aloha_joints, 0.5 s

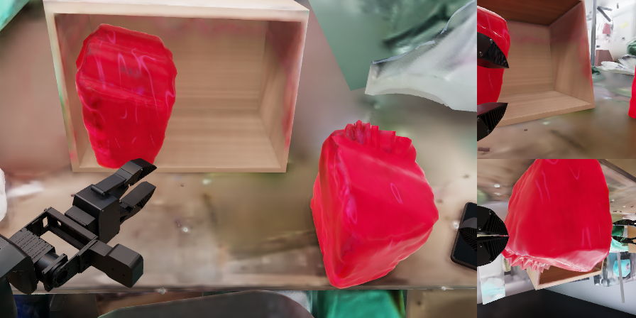R joints 98 -85 -57 -75 34 -45 -56, 373 -477 143, 79 61 -9, 12 -1 99, 0. L joints -42 40 -61 -92 -37 0 -4, 584 5 103, 68 -70 -20, -18 11 -98, 42. Camera -4 8 857, 62 -17 -77, -20 -98 5
[-0.727, 0.690, -1.072, -1.602, -0.644, -0.005, -0.068, 0.45, 1.702, -1.490, -1.000, -1.304, 0.593, -0.785, -0.976, 0.00]

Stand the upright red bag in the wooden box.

[-0.725, 0.692, -1.074, -1.618, -0.645, -0.002, -0.076, 0.45, 1.706, -1.529, -0.991, -1.242, 0.609, -0.818, -1.012, 0.00]
